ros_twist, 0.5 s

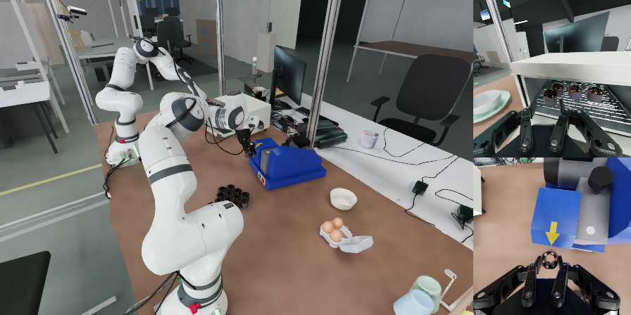R 511 7 143, 28 1 -96, 0 -100 -1, 44. L 647 588 115, 87 41 -27, 42 -91 -1, 56. Camera -126 -927 853, 43 71 -55, 86 -52 0

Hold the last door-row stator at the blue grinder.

right_twist: {linear: {x: 0.001, y: -0.001, z: -0.001}, angular: {x: 0.00, y: 0.00, z: 0.00}}
right_gripper: {position: 0.003}
left_twist: {linear: {x: -0.001, y: -0.001, z: -0.002}, angular: {x: 0.00, y: 0.00, z: 0.00}}
left_gripper: {position: 0.056}
